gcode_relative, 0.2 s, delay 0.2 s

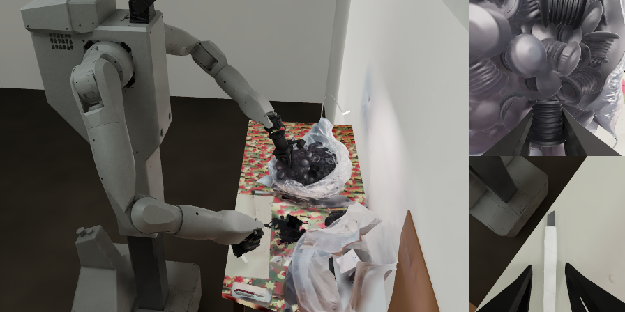R 423 -128 16, -28 38 -88, 80 61 1, 37. L 595 316 136, 40 -8 -91, -24 -97 -2, 31. Base. Camera 572 -1464 1382, -10 82 -56, 99 12 0

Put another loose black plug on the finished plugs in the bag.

T1 G91 G1 X-0.1 Y-0.4 Z-0.3 A0.0 B0.0 C0.0 S38.0
T2 G91 G1 X1.3 Y-2.1 Z-3.0 A-0.1 B-0.2 C-0.1 S0.0
